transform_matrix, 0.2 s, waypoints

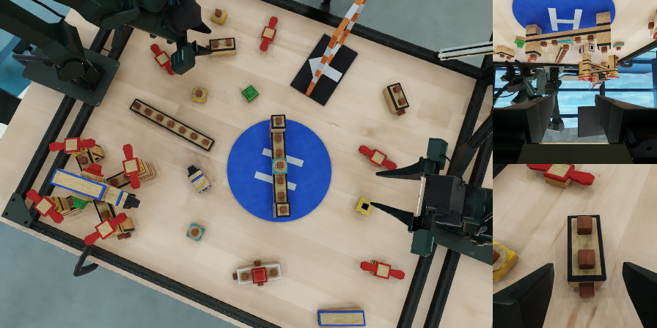R -181 -218 52, -32 64 -70, 89 45 0, 49. L 35 226 202, 13 -87 -47, 99 14 0, 49. Camera 158 31 766, -14 -7 -99, -38 93 -1
right matrix: -0.319 0.892 -0.319 -0.181 0.626 0.452 0.636 -0.218 0.711 0.003 -0.703 0.052; gripper: 0.049
left matrix: -0.065 0.990 0.127 0.035 0.465 0.143 -0.873 0.226 -0.883 0.002 -0.470 0.202; gripper: 0.049

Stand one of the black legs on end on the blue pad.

right matrix: -0.321 0.890 -0.325 -0.184 0.625 0.457 0.633 -0.213 0.712 0.000 -0.702 0.042; gripper: 0.050
left matrix: -0.064 0.989 0.130 0.036 0.474 0.145 -0.868 0.226 -0.878 0.006 -0.478 0.200
